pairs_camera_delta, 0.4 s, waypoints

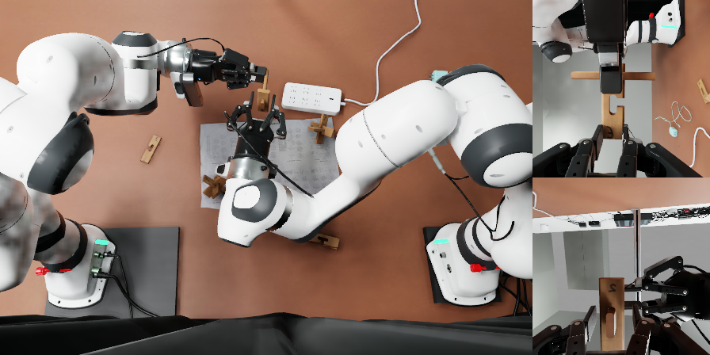R -7 -188 903, 17 -93 33, -98 -17 4, 48. L -12 -249 923, 99 15 -4, -1 32 95, 27. Camera 1102, 1 -33 -94

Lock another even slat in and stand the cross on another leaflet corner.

R: position x=-8 y=+83 z=-14 rotation rx=-4.7 ry=-7.3 rz=+2.1 grip=-1 | L: position x=+0 y=+0 z=+0 grip=-27
